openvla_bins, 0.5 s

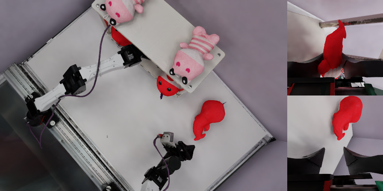R 206 244 1102, 58 -57 59, 64 -13 -76, 68. L 150 -118 1046, 93 23 28, 23 21 -95, 57. Camera 1191, 0 -6 -100

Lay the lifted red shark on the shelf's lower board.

132 124 132 128 128 128 209 130 126 131 127 128 128 53
